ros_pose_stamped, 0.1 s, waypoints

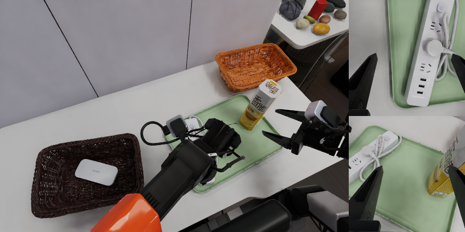R 212 -278 201, 82 41 -40, 47 -88 8, 76. L 266 -50 123, 55 -13 -83, 4 -98 18, 89. Camera 80 68 666, 47 -20 -86, -39 -92 0
right_pose: {position: {x: 0.2116, y: -0.2780, z: 0.2014}, orientation: {x: -0.806, y: -0.225, z: -0.538, w: 0.102}}
right_gripper: {position: 0.0761}
left_pose: {position: {x: 0.2660, y: -0.0502, z: 0.1230}, orientation: {x: 0.954, y: 0.043, z: 0.284, w: 0.081}}
left_gripper: {position: 0.0889}

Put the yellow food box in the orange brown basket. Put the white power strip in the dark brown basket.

right_pose: {position: {x: 0.2161, y: -0.3246, z: 0.1693}, orientation: {x: -0.806, y: -0.179, z: -0.557, w: 0.088}}
left_pose: {position: {x: 0.2663, y: -0.0800, z: 0.1019}, orientation: {x: 0.951, y: -0.024, z: 0.302, w: 0.065}}
left_gripper: {position: 0.0896}
